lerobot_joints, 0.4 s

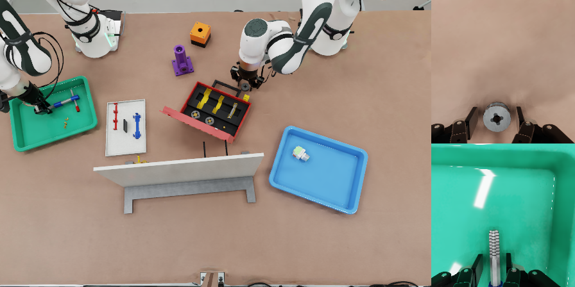R joints -28 6 1 -162 2 168 38, 325 -689 16, 0 0 -100, -91 -41 0, 34. L joints -26 17 -30 -148 24 161 129, 225 150 11, -1 0 -100, 43 90 0, 54. Camera 850 35 1043, -33 -1 -94, 0 100 -1
{"right_j1.pos": -28.2, "right_j2.pos": 6.0, "right_j3.pos": 1.0, "right_j4.pos": -161.7, "right_j5.pos": 1.6, "right_j6.pos": 168.5, "right_j7.pos": 37.6, "right_grip.pos": 38, "left_j1.pos": -25.5, "left_j2.pos": 17.4, "left_j3.pos": -29.6, "left_j4.pos": -147.6, "left_j5.pos": 24.0, "left_j6.pos": 160.8, "left_j7.pos": 129.2, "left_grip.pos": 61}

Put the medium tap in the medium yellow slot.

{"right_j1.pos": -28.2, "right_j2.pos": 6.0, "right_j3.pos": 1.0, "right_j4.pos": -161.8, "right_j5.pos": 1.6, "right_j6.pos": 168.5, "right_j7.pos": 37.6, "right_grip.pos": 38, "left_j1.pos": -25.3, "left_j2.pos": 16.6, "left_j3.pos": -29.8, "left_j4.pos": -148.1, "left_j5.pos": 23.8, "left_j6.pos": 160.8, "left_j7.pos": 129.2, "left_grip.pos": 60}
